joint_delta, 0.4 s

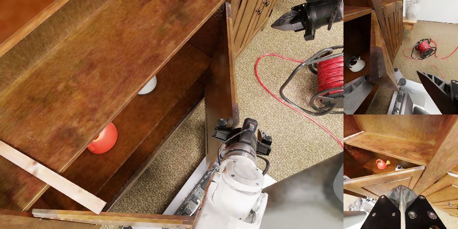R joints 79 -30 -159 -121 78 -43 1, 272 -374 69, 70 31 -65, 41 -91 0, 0. L joints 75 -49 -9 -115 -24 28 6, 191 -122 -57, 23 -71 -66, -95 -31 0, 87. Camera 179 217 702, 24 -30 -92, -79 -62 0

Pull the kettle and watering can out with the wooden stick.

L500490511493508518504499
